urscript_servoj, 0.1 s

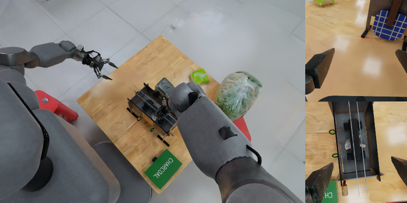R joints 77 67 -113 113 86 -23 -24, 407 0 359, 10 32 -94, 99 8 13, 87. L joints 43 -27 20 -47 -64 -35 74, 403 412 123, 42 -82 -38, -88 -48 5, 87. Camera 171 -177 1111, 26 28 -93, 73 -68 0
servoj([1.3402, 1.1687, -1.9749, 1.9764, 1.4961, -0.4010, -0.4208]) # right
rq_move(4) # right
servoj([0.7483, -0.4785, 0.3531, -0.8277, -1.1115, -0.6170, 1.2863]) # left
rq_move(4) # left

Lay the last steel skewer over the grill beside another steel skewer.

halt
